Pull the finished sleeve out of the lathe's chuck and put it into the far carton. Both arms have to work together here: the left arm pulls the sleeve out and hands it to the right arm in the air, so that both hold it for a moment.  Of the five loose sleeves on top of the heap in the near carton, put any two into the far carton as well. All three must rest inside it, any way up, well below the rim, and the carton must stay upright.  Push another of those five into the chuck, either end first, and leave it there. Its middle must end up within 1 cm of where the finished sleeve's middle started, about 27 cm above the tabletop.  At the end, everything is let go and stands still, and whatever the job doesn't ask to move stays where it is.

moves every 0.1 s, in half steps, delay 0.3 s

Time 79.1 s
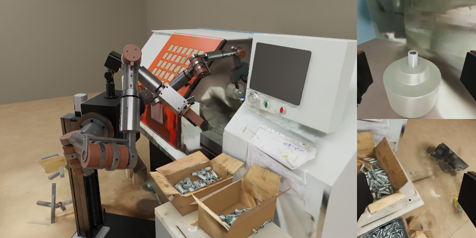C520 R517583476576562480506463407071e460594439 L612619760528589536422543454072e526566695 E516528

hold
L504508504
L506516508
L510530514
L515544520
L517546523500500500464
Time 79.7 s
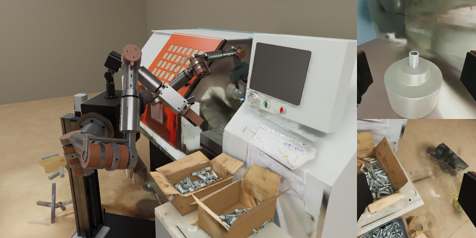C520 R517583476576562480506463407071e460594439 L613620761529589536423543454072e526566695 E516528

L515548522500500500464
L515548520500500500486
L515546520
L507534522
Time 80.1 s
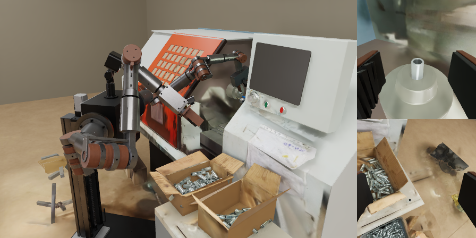C520 R517583476576562480506463407071e460594439 L616628765529589536423544454043e529570698 E516528

L499522524
L495510520
L492502514
L496500508
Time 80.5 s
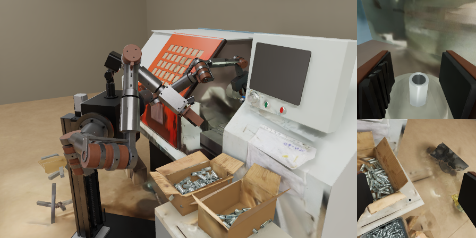C520 R517583476576562480506463407071e460594439 L619637770529589536423544454036e532574700 E516528

hold
hold
hold
hold
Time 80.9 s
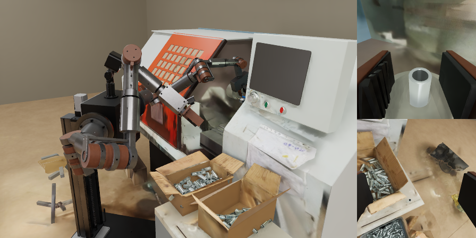C520 R517583476576562480506463407071e460594439 L618638772529589536423544454036e533574702 E516528

R500502510498496500500 L498500500500500500464
R501502518498494500500 L500500500500500500464
R503502526496492500500 L500500500500500500484
R503502534494488498500e482482493 L500500500500500500484
R505502548492482498500e480478493 L506500488500500500484
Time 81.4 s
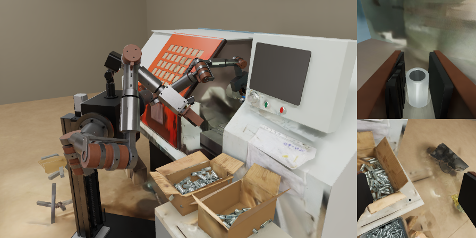C520 R517583476576562481507462408071e460594439 L618638772529589536423544454017e533574702 E516528

R502502556490480500500 L513500478
R506504570488474498500 L517498470
R508506580486468498500 L521498465
R508506580486468498500e511488518 L523496461
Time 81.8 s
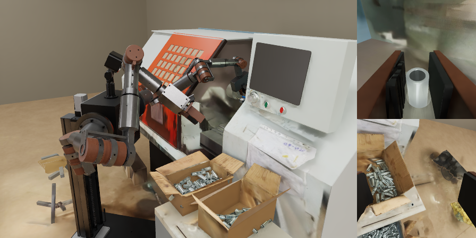C520 R518584486579560487517458411071e460592439 L618638771529589536423544454017e533574702 E516528

R508506578486468498500e509488518 L521494459
R506504572484470500500 L509470456
R506504572484470498500 L495446454
R506506572486468498500 L484422444498500502490
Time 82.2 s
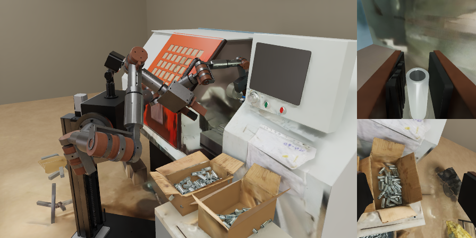C520 R520585503581558500536448422071e463591444 L623637763529589535423544454017e534576699 E516528

R506506570486468500500 L476406437
R506506570486470498500 L456424427492498506490
R506506570486470498500 L438448418486496512490
R506506568486468500500 L428470416482496517490
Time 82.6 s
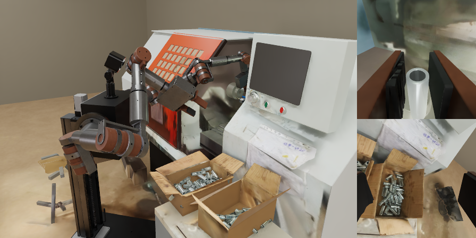C520 R520585519581557513552439440071e468590449 L621625752527590534422541453017e531573696 E516528

R506506568486468500500 L418486412477494521490
R506506568486468498500 L418490412475494519490
R506506566486468498500 L416492414475494519490
R506506566486470500468 L414490414477492521490
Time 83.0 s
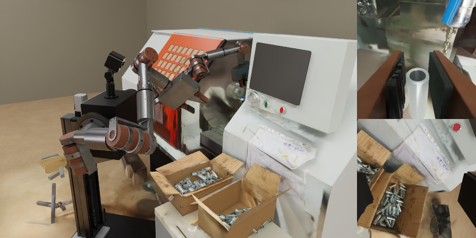C520 R522586534578558526563432462071e473591455 L606615734516596525420527446017e525566691 E516528

R504506568486470500468 L416490414477494521490
R504506568486468498488 L418492412475494521490
R504506568488468498500 L416492412475492521490
R504506568488470500500 L421490408475494523490
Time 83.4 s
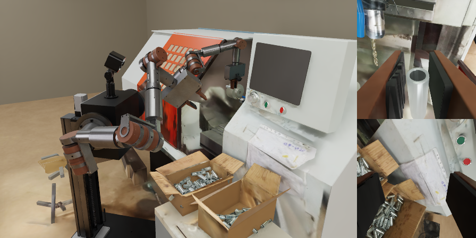C520 R523587549571560537568428486045e478592463 L587613715498600506421503439017e517559686 E516528

R506506568486470500500 L427490404473494525490
R506506570486468498500 L433492400471492525490
R504506572486468498500 L437492396469490527490
R504506572486470500500 L445490392467490529490
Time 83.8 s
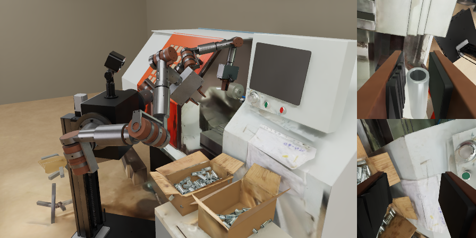C520 R524588564561563547567427510039e483592472 L569611694481597486426476437017e511555683 E516528

R504506574486470500500 L451490389467492531490
R504506576486468498500 L457492387467492531490
R504506578486468498500 L463492385465490531490
R504506580486470500500 L469490385463490533490e512502514
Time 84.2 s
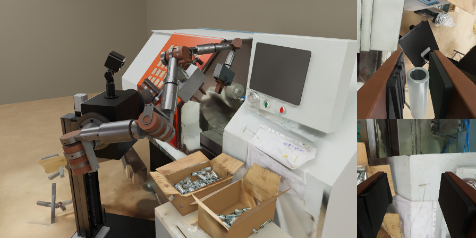C520 R526590579550569553561429535039e487592484 L556609670463584461440446441017e509553682 E516528

R504506582486470500500 L475490387463490535490e518504516
R502506576488472498500 L475490387463490535490
R502506570490476498500 L477488387463490533490
R502504554492482500500 L479492399469492529490
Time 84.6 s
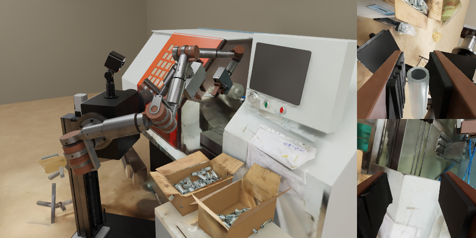C520 R527591596537574556549433556039e488590500 L549607644448559438461419456017e510554682 E516528

R501502540494486500500 L480494413473494525490
R499502530496490500500 L486496442481496517490
R499502522496494500500 L493498466490496512490
R500500512 L496500484496498506490e506500508
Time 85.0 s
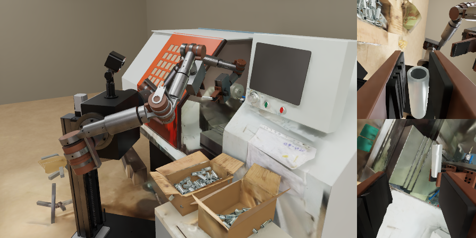C520 R528592610529578556537437568039e487587514 L544604622444527422485404478017e514557682 E516528

R500498504 Le504496510
hold
hold
hold
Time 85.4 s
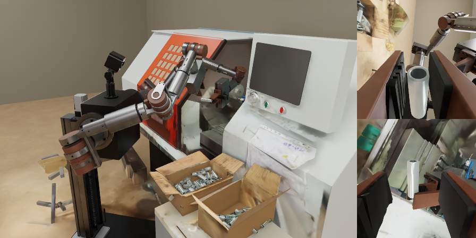C520 R528593613527579556534438571039e485585519 L543605614443518419492402484017e515559680 E516528

R500508504
R502516510
R505532520
R507548528
R507548528
R507542526
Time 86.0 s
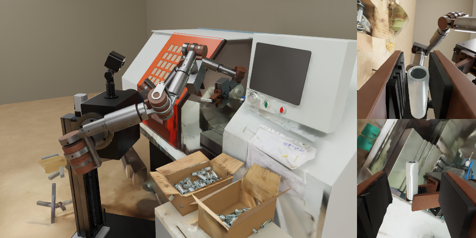C520 R528593614527579556534438571039e485585520 L543605614443518420492402484017e515559681 E516528

R507530518
R506520512
R502508508500500500461
R500502502500500500461
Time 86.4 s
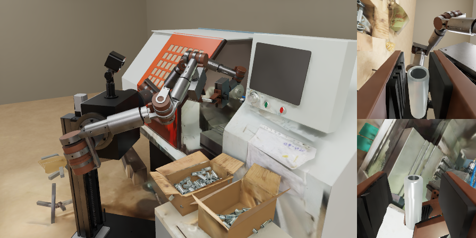C520 R530603621527579556534438571039e487591522 L543605614443518420492402484017e515559681 E516528

R500502500500500500483
R500502502500500500483
R500500502500500500483
Re498492494
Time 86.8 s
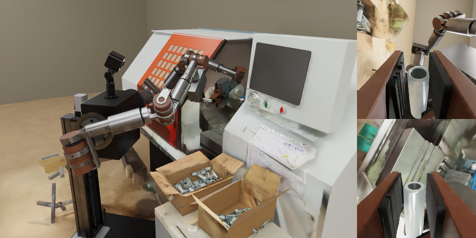C520 R530605622527579556534438571018e487592523 L543605614443518419492402484017e515559681 E516528

hold
hold
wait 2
L500500500500500500524
L502500500500500500524
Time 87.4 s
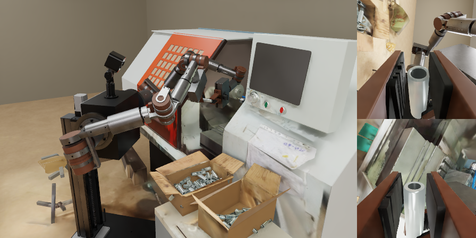C520 R531605622527579555534438571018e487592523 L543605615444518419492402484017e515558681 E516528

L502500500500500498514
hold
R494502488
R489506476
R481512451 Le504498512
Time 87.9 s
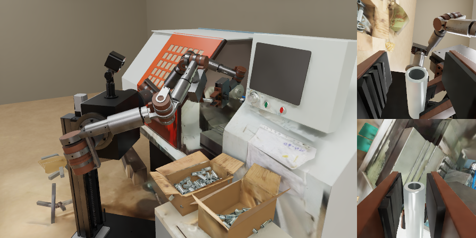C520 R531605622527579555534438571018e487592522 L543605614444518419493402483040e515558681 E516528

R472516429 Le506498514
R491528404496506504490
R507540390492510508490
R527548393490514508490
